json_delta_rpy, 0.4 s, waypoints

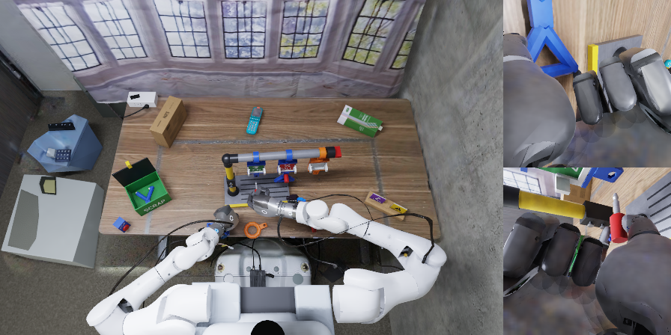R 421 31 180, 83 21 -52, 9 -96 -25, 15, tips -49 -148 236, -47 -173 236, -21 -141 139, -5 -146 136, 10 -155 126. L 344 177 42, 30 40 -86, 80 -60 0, 70, tips -55 124 231, -56 209 230, -19 148 133, 3 148 132, 18 157 122. Camera -38 34 1387, 43 1 -90, -1 -100 -2

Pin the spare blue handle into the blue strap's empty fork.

{"right": {"position": {"x": -0.2, "y": 0.1, "z": 0.0}, "rotation": {"roll": 0.0, "pitch": 0.1, "yaw": 0.1}, "grip": 0.00, "thumb": {"thumb_x": -0.1, "thumb_y": 0.2, "thumb_z": 0.1}}, "left": {"position": {"x": 26.2, "y": -21.7, "z": 35.9}, "rotation": {"roll": -22.6, "pitch": 8.2, "yaw": 2.6}, "grip": 0.28}}
